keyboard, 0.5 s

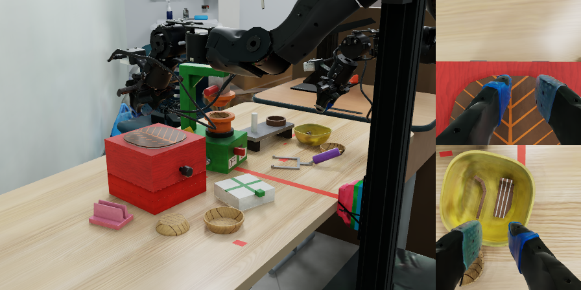R 280 374 1300, -32 91 25, 62 1 79, 18. L -168 300 1023, -41 83 38, 67 0 74, 19. Camera 470, 0 34 94, 100 1 0

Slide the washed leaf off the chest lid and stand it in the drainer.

R> x1 L> a14 f6 w1 k1 l1
